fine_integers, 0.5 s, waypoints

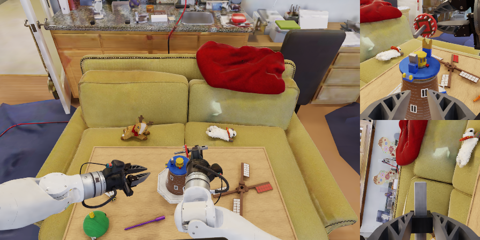R 535 -85 296, 96 -14 -23, -25 -17 -95, 22. L 470 106 260, 44 -83 -34, -88 -47 0, 17. Camera -36 18 979, 73 -5 -68, -5 -100 2
53489,-8499,29556,-14781,13835,-13181,2217,47013,10643,26028,18660,-11176,13134,1733

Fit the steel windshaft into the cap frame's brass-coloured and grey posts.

53583,-8607,28722,-14556,14041,-13160,0,47029,10642,26056,18673,-11175,13121,1691
